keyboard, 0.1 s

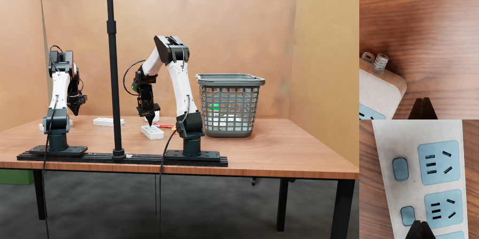R -141 323 1304, 7 97 24, 95 -14 28, 0. L -570 315 1513, -6 96 26, 98 11 -15, 0. Camera 381, 0 22 97, 100 0 0

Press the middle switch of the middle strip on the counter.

L> d15 r7 w5 i1 q3
